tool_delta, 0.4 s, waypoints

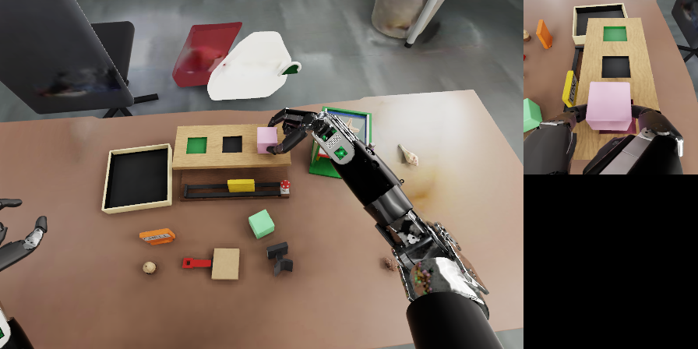R 20 535 378, -76 65 -3, -3 1 100, 43, tips 15 15 150, 1 80 146, -6 34 79, -21 38 75, -39 42 75. L -426 463 165, 29 42 86, -75 -46 48, 38, tips -45 14 140, -33 74 137, -20 31 71, -5 35 68, 12 40 69. Camera 667, 0 89 46, 100 0 0

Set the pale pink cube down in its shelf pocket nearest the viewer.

R497505500501499500457t500500500i500500500m500500500 L500500500500500500499t500499500i500500500l500500500
